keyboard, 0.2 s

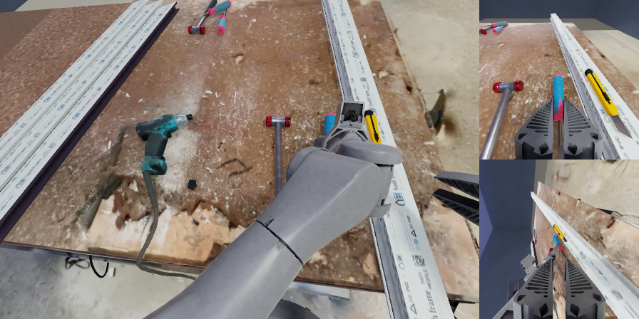R 303 384 157, -42 50 76, 24 87 -43, 30. L 182 509 355, 17 72 67, 97 -2 -23, 24. Camera 537, -10 85 52, 99 12 0

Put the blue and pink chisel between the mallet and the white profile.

R> z2 L> a1 w2 x24
